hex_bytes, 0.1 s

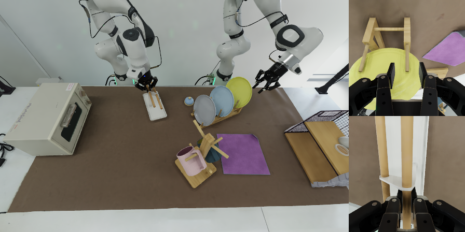R -136 646 648, 10 99 1, -94 10 -33, 14. L 494 597 633, -52 82 -25, 43 0 -90, 41. Camera 792, 2 81 59, 100 -3 0

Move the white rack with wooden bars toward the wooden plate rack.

86B79C8137F87FE7DEFEE800800800800800800860
